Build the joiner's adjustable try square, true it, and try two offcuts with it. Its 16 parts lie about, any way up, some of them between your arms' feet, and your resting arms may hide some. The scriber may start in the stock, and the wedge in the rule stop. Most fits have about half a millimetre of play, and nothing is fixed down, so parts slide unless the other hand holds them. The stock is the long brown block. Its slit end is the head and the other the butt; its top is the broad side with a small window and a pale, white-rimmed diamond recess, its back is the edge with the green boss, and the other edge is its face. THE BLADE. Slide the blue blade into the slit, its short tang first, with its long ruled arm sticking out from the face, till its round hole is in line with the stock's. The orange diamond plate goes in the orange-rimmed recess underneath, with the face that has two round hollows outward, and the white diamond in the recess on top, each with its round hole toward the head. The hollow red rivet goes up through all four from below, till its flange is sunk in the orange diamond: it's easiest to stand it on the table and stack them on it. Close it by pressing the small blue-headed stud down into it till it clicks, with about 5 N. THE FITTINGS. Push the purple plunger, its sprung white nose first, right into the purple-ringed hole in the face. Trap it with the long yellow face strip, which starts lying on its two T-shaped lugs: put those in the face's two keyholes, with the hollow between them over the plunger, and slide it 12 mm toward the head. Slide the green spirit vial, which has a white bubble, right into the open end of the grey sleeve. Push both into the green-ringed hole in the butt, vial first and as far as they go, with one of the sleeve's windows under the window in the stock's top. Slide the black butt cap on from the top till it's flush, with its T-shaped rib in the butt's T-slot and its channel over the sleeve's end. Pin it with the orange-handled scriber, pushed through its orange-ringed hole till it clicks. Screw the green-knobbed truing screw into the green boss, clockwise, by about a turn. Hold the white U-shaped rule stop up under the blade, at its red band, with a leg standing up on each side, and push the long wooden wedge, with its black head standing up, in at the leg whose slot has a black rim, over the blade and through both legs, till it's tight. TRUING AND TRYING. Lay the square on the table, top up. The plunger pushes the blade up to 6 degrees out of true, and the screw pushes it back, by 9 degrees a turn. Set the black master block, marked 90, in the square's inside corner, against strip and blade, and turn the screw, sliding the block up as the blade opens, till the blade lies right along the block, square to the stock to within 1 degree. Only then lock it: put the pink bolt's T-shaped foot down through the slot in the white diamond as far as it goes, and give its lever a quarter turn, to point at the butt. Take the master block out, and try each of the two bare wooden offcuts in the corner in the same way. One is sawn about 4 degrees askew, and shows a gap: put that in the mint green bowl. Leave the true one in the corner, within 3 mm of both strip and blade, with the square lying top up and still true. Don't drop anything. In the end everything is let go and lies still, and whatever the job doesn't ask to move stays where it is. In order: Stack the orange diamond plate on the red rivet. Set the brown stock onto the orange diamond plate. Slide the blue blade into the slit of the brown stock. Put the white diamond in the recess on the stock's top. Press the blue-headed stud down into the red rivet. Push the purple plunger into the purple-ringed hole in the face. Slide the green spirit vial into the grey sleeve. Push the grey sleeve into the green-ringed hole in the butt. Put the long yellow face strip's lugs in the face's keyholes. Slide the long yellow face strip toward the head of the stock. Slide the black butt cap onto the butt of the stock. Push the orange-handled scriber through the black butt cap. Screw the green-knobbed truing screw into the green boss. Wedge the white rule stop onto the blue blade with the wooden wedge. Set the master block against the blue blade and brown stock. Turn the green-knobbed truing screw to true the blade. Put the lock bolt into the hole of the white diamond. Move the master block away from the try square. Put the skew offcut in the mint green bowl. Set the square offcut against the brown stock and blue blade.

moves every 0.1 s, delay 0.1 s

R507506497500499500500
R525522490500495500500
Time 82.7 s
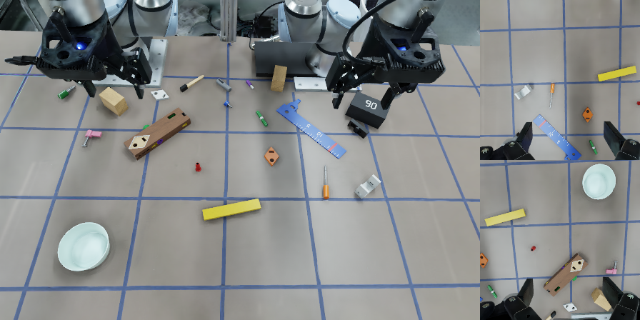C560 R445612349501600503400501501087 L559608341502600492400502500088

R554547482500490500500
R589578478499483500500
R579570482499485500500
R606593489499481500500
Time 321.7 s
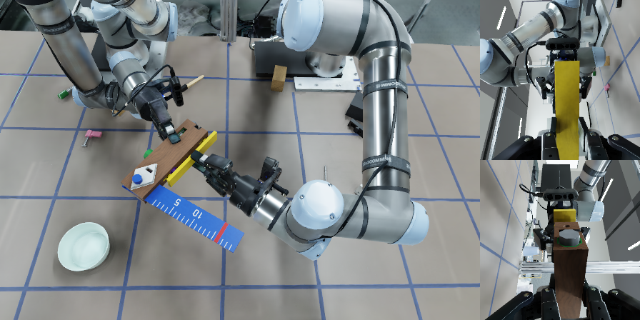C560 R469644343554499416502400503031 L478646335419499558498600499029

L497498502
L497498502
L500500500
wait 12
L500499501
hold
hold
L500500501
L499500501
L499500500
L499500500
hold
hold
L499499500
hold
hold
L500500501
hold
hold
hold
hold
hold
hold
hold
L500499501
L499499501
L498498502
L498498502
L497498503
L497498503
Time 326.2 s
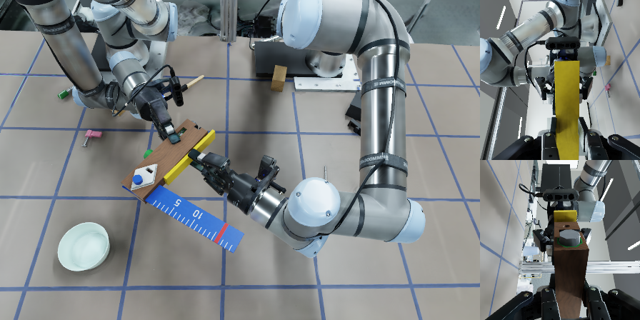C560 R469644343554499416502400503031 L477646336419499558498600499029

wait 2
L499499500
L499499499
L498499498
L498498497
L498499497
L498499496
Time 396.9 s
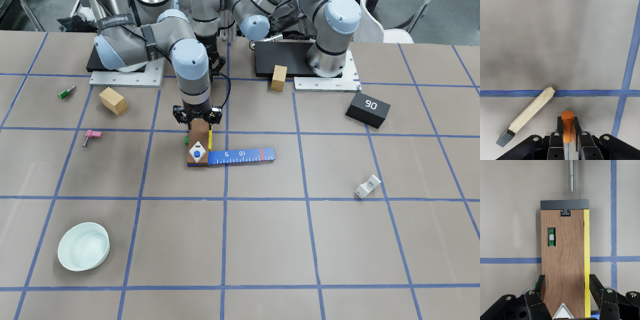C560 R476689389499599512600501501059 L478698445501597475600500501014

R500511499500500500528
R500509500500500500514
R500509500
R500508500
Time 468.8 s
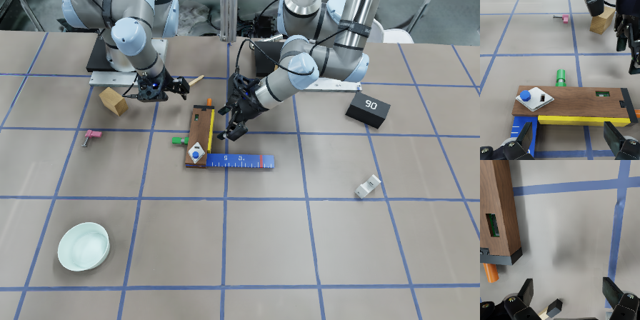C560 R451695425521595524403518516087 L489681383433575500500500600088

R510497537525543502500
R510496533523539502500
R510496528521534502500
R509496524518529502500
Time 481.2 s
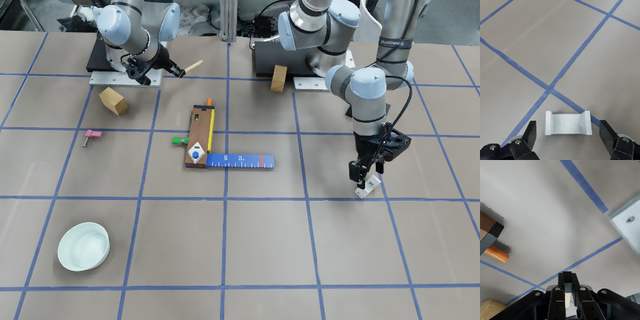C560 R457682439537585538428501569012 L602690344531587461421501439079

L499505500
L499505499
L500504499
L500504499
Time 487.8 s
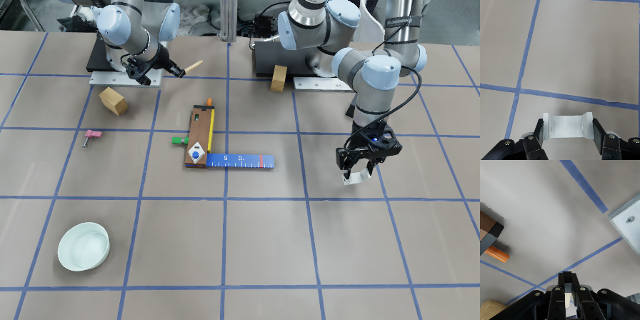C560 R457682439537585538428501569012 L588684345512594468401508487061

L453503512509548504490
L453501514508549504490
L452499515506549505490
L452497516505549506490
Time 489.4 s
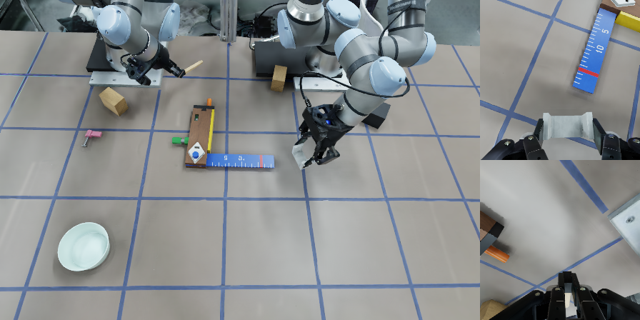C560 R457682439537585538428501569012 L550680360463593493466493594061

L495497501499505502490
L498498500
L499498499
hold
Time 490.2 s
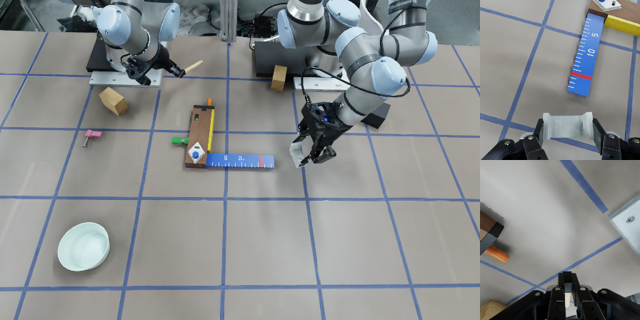C560 R457682439537585538428501569012 L548679360460592495473494596061

L475535512494523509490
L472539515493526510490
L475534514493523509490
L482525511495516507490
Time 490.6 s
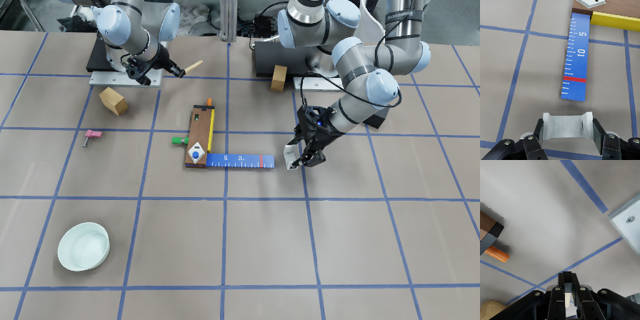C560 R457682439537585538428501569012 L544686362454589498489497599061

L488516508497510504490
L493509505498505502490
L496505503
L498503502
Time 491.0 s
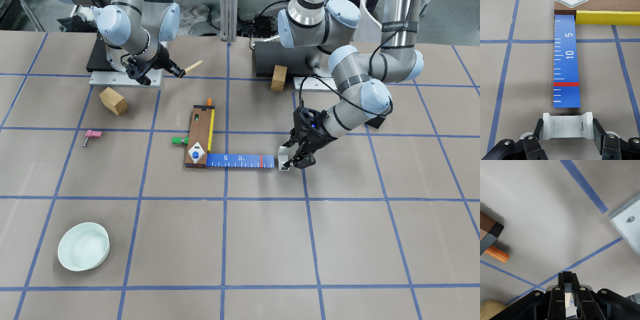C560 R457682439537585538428501569012 L540691364450586500500500600061

L499502502
L499501502
hold
hold
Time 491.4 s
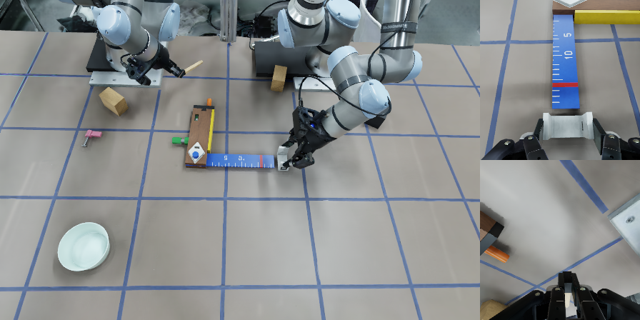C560 R457682439537585538428501569012 L540691364450586500500500600061

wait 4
L497504499
L494509499
L488509498
L484508499
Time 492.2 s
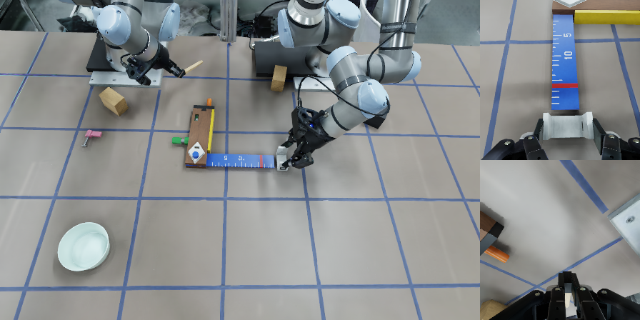C560 R457682439537585538428501569012 L539692364450586500500500600061

L485505500
L483503500
L483502500
L484501499
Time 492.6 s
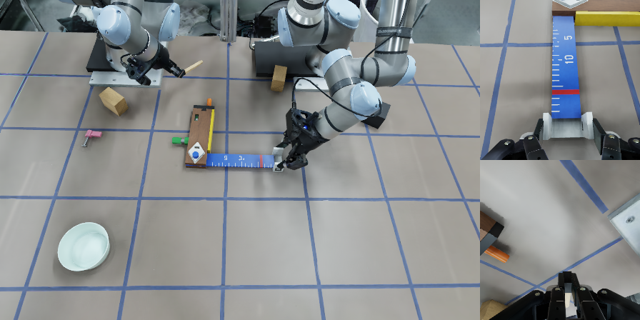C560 R457682439537585538428501569012 L535693365450587500500500600061

L484501499
L485500499
L486500499
L487500499
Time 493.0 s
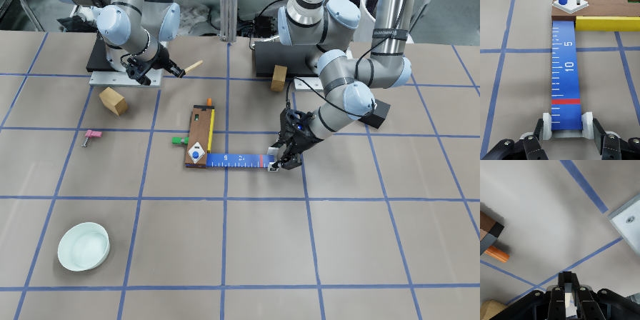C560 R457682439537585538428501569012 L531693365450587500500500600061

L490500499
L491500499
L492500499
L492500499
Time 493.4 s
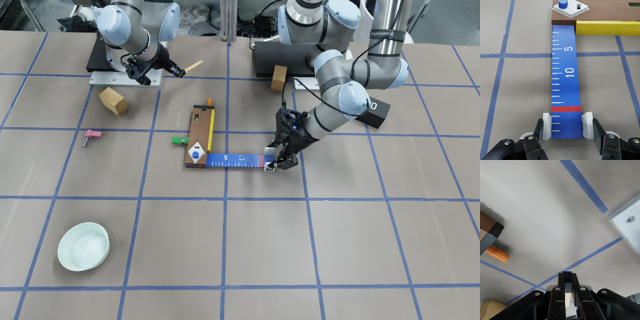C560 R457682439537585538428501569012 L529693365450587500500500600061

L492500499
L492500499
L493500499
L493500499
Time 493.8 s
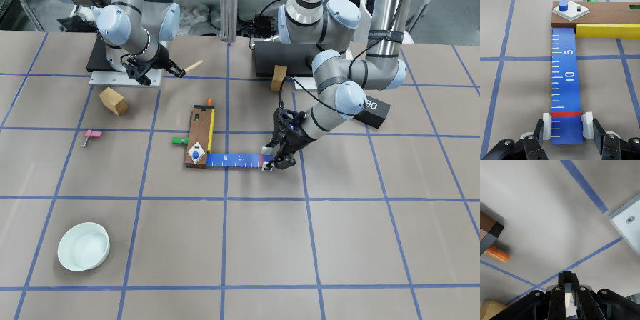C560 R457682439537585538428501569012 L527693365450587500500500600061

L495500499
L495500499
L496500499
L496500499
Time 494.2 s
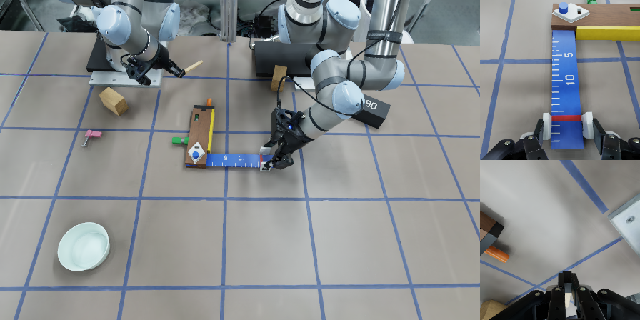C560 R457682439537585538428501569012 L526693365450587500500500600061

L496500499
L496499499
L495499499
L495499499
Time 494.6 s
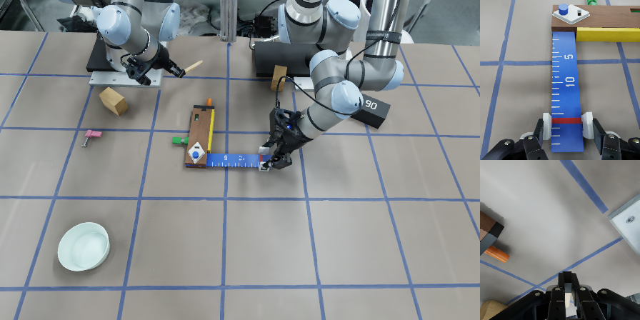C560 R457682439537585538428501569012 L525693365450587500500500600061

L495499499
L496499499
L496499499
L496500499
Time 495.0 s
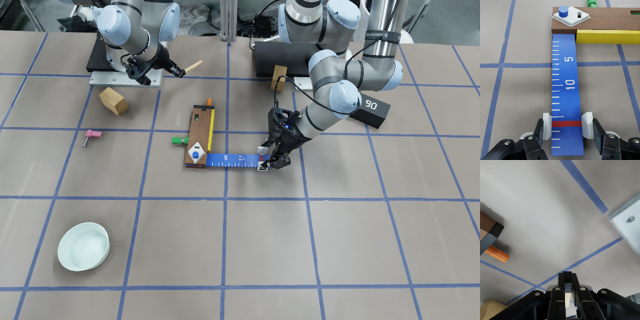C560 R457682439537585538428501569012 L524693365450587500500500600061

L497500499
L498500499
hold
hold
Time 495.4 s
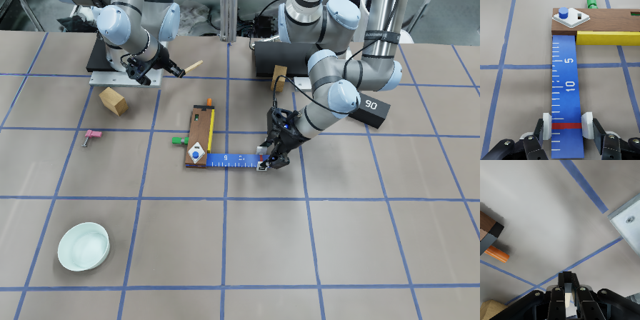C560 R457682439537585538428501569012 L523693364450586500500500600061

hold
R500498498
R500494493500499500490
R500488485500497500490
R500480474500495500490
R501473463500494500490
R502467451500492500490
R504462439500491501490
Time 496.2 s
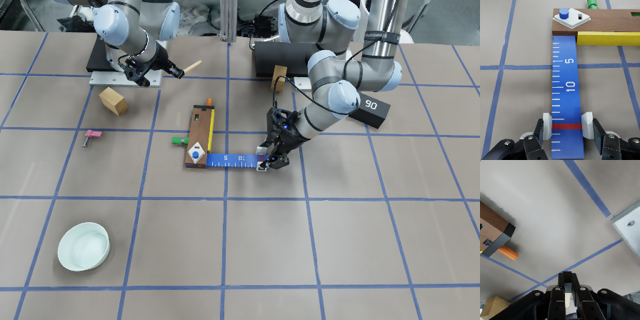C560 R457676433535585539425501566012 L523693364450586500500500600061

R507459427500489501490
R511458417500488501490
R516460408500486500490
R522463400500485500490
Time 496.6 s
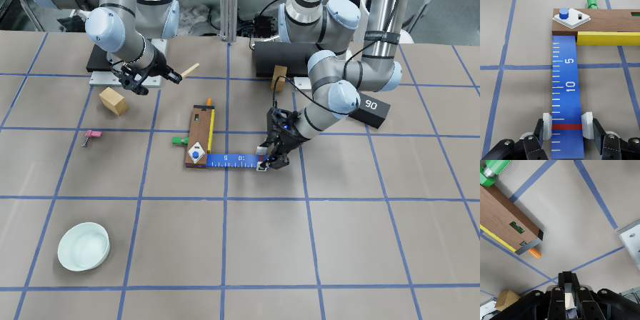C560 R458666415531585542419500559012 L523693364450586500500500600061

R529469394500484500490
R536476390500483500490
R543484387500483500490
R550494387500483500490
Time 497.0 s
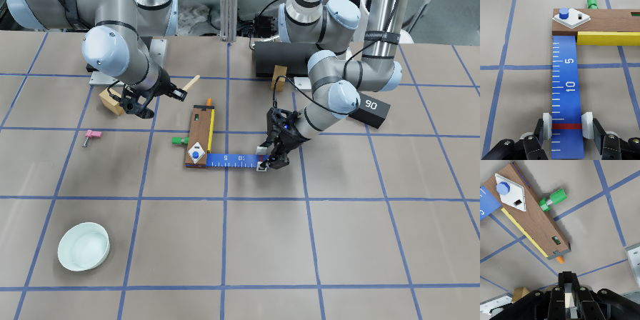C560 R464659392526585545413500549012 L523693364450586500500500600061

R557503390500482500490
R563514394500482500490
R569523401500482500490
R573532408500482500490
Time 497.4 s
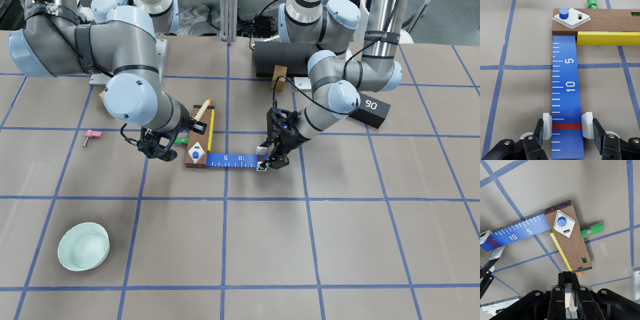C560 R478659362518585549406500535012 L523693364450586500500500600061

R575540418500483500490
R576547428500483500490
R575552438500484500490
R573555449500485500490
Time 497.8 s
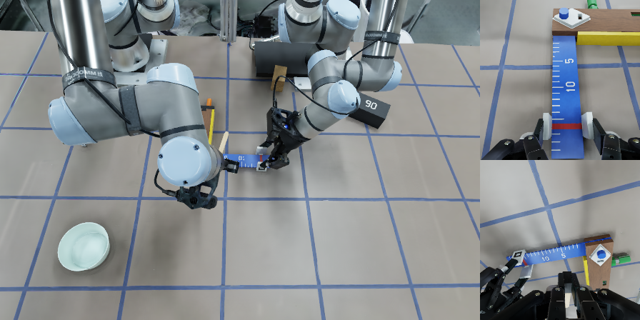C560 R495669342511585551402500521012 L523692364450586500500500600061

R570557459500486500490
R565556468500487500490
R558554477500488500490
R551549484500489500490
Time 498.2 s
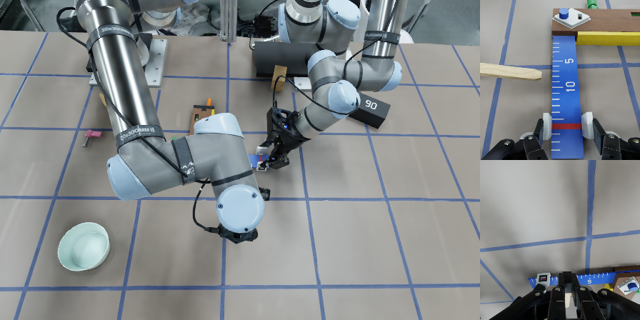C560 R510680332506585552401500511012 L523693364450586500500500600061

R543543489500491500490
R534535493500493500490
R524526496500495500490
R515517498500497500490
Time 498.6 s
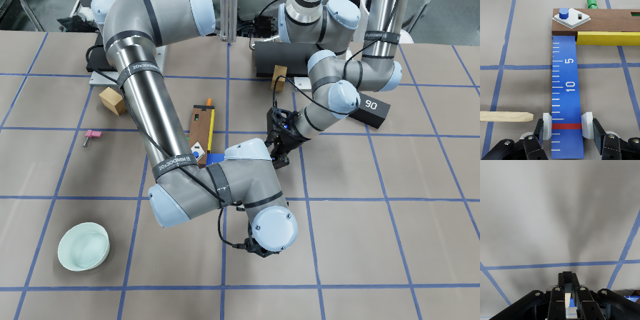C560 R521691329502585552400501503012 L523693364450586500500500600061

R509510500
R505506500
R502503501
R501502501
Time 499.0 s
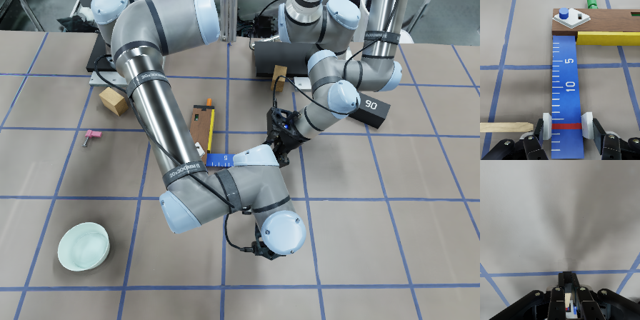C560 R523694328501586552400501501012 L523693364450586500500500600061

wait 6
R500501503
R499501507
R499501510
R499498512
R500497513
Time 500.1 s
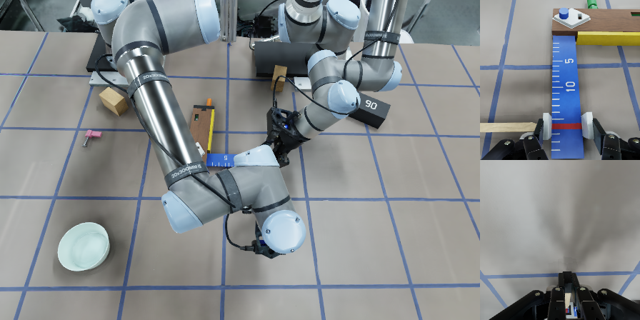C560 R523695330501585552400500501012 L523693364450586500500500600061

R500497514
R500497515
R500497515
R501497515
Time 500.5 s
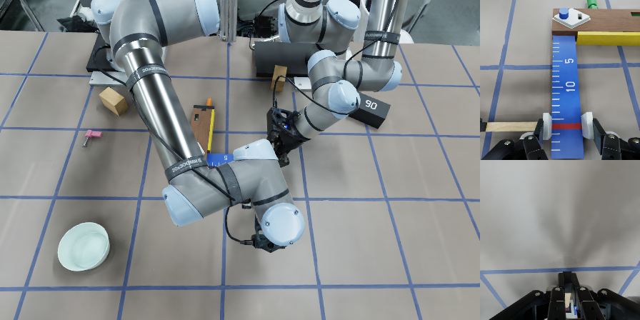C560 R523695334501585552400500501012 L523693364450586500500500600061

R501497515
R501497515
R501497515
R500497514
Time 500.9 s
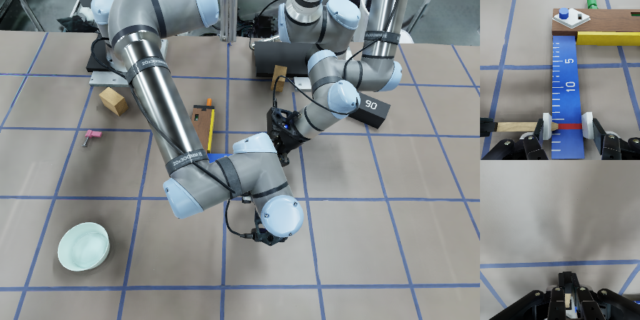C560 R523695337501585552400500501012 L523693364450586500500500600061

R500497514
R500497514
R500497514
R501497511
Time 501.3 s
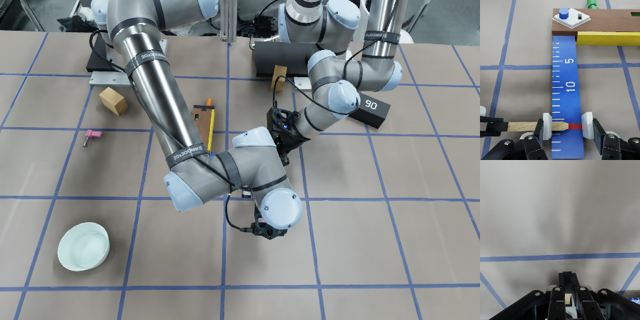C560 R523696341501585552400500501012 L523693364450586500500500600061

R501497511
R501497510
R501497509
R500497509
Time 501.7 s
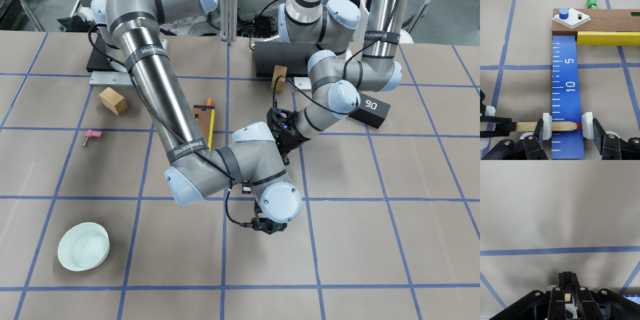C560 R523696344501585552400500501012 L523693364450586500500500600061

R500497508
R500497508
R500497507
R501497507
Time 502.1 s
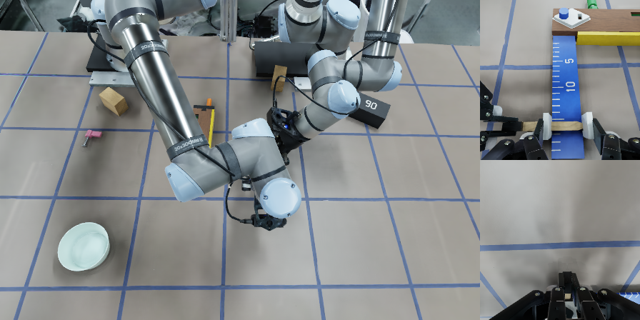C560 R523696346501585552400500501012 L523693364450586500500500600061

R501497506
R501497506
R501497505
R501497505
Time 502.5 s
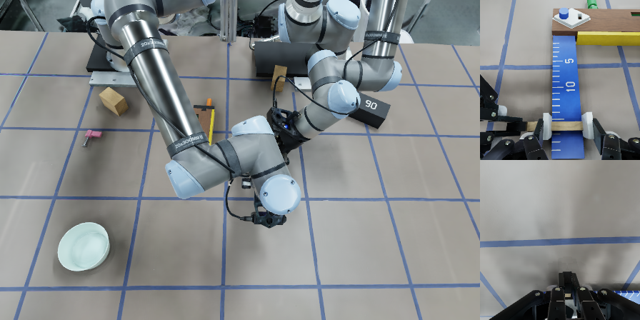C560 R523696347501585552400500501012 L523693364450586500500500600061

R500497505
R500497504
R500498504
R500498504
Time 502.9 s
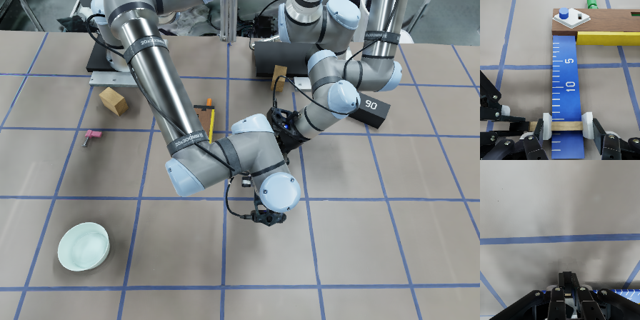C560 R523696348501585552400500501012 L523693364450586500500500600061

R501498505
R501498505
R501498505
R501498505
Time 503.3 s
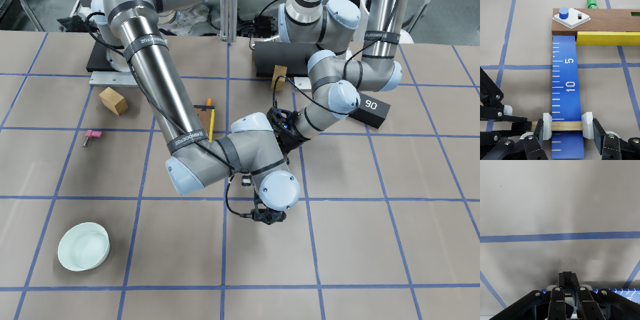C560 R523696349501586552400501501012 L523693365450586500500500600061

R500498505
R500498505
R500498504
R500498503
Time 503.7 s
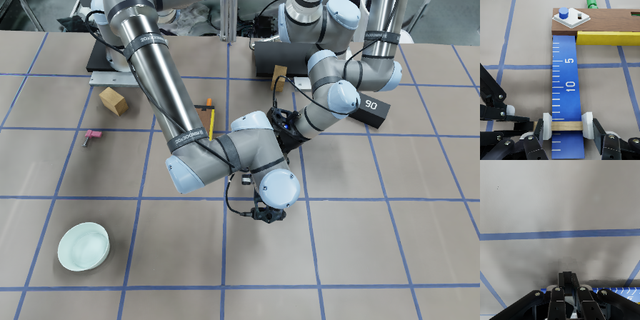C560 R523696350501586552400501501012 L523693365450586500500500600060

R501498502
R501498502
R501498502
R500498502
R500498501
R500498501
R500498502
R500498502
R500498502
R500498502
R501498502
R501498502
R501498501
R500498501
R500498501
R500498501
R500498502
R500498502
R500498502
R500498502
R501498502
R501497502
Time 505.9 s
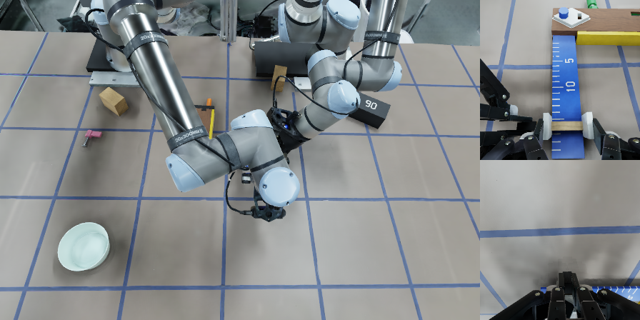C560 R523696351501586552400501501012 L523693365450586500500500600060

R501497502
R501497502
R500498502
R500498501
R500498502
R500497502
R500497502
R500497502
R501497502
R501498502
R501498502
R501498502
R501497502
R501497501
R501497502
R500497503
R500497503
R500497503
R501497502
R501497502
R501497502
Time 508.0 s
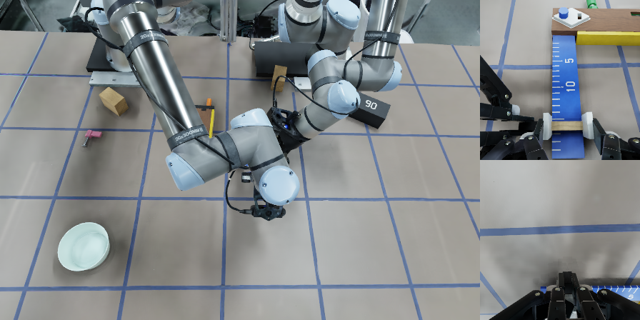C560 R523696351501586552400501501012 L523693365450586500500500600060

R501497502
R501497502
R501497502
R501497502501500500540
R501497502501500500540
R501497502501500500540
R501498502501500500540
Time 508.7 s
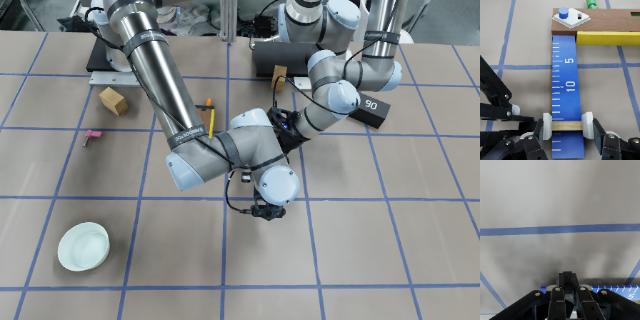C560 R523695352501585552400500501023 L523693365450586500500500600061

R501483492500500500540
R500469484500500500540
R500455477500500500536
R500446472500500500535
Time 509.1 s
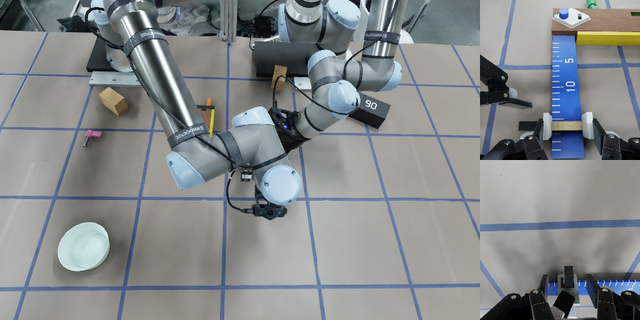C560 R524692351501585553400500501057 L523693365450586500500500600061

R499457478499500500524
R499470485499500500510
R499483491
R499491495
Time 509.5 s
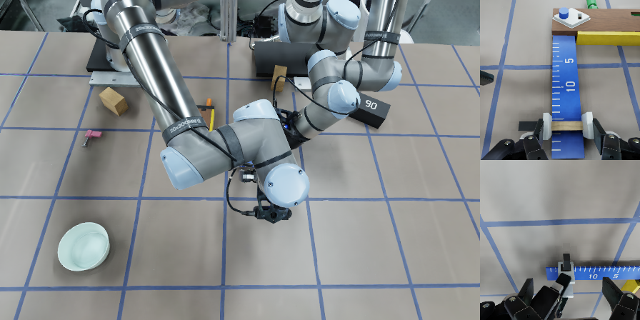C560 R524681345501585552400501501087 L523693364450586500500500600061

R499495497
R499498498
hold
hold
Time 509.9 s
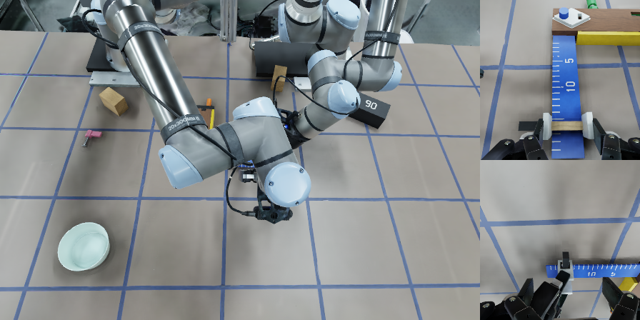C560 R523679344501586552400500501087 L523693364450586500500500600061

hold
hold
hold
R500501501
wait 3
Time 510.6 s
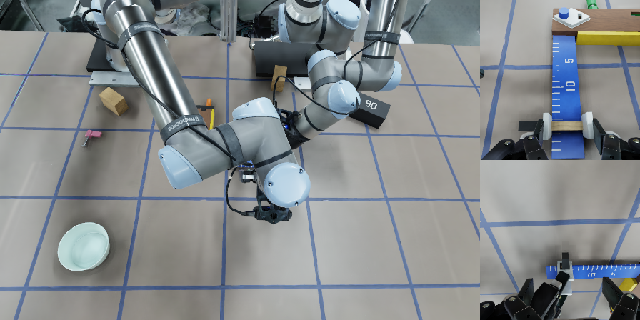C560 R523680344501586552400500501087 L523693364450586500500500600061

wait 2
L500500500500501500514
L500500500500501500509
L500500500500501500510
L500500501501500500510
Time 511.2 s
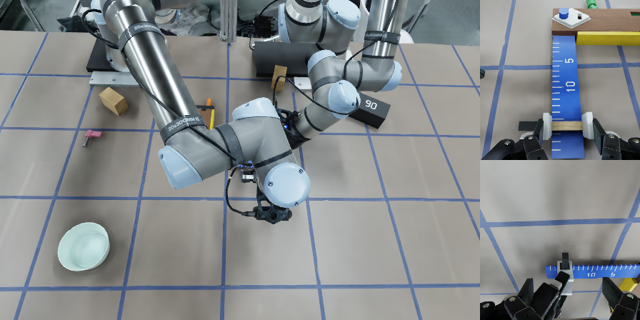C560 R523680344501586552400500501087 L523692364450586500501500600062

L500488501501500500506
L500475500
L500458500500500500464
L500445499500500500464
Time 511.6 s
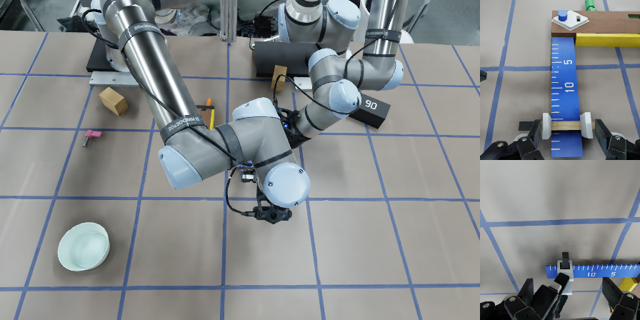C560 R523680344501585552400500501087 L523690365450586501501499600070

L500454500500500500464
L500466500
L500480500499500500480
L500490500499500500495
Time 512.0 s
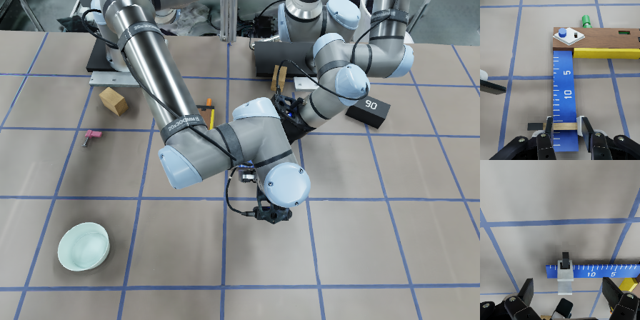C560 R523680344501586552400500501087 L523680364450586501501499600036

L500495500
L499497500
hold
hold
